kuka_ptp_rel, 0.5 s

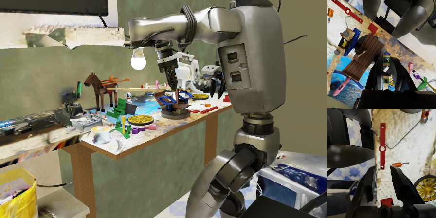R joints -75 -78 93 -43 49 44 15, 157 -131 53, 0 26 -97, 100 -3 -1, 27. L joints -83 64 -75 -25 -11 13 -78, 194 75 113, -23 -14 -96, -58 82 2, 13. Camera -363 749 302, 64 -71 -29, -74 -67 0

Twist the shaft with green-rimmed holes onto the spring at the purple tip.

R: GRIP(27.7)
L: PTP_REL {A1 -4.30, A2 -1.70, A3 -5.73, A4 3.02, A5 -1.68, A6 -2.90, A7 2.93}
L: GRIP(0.0)
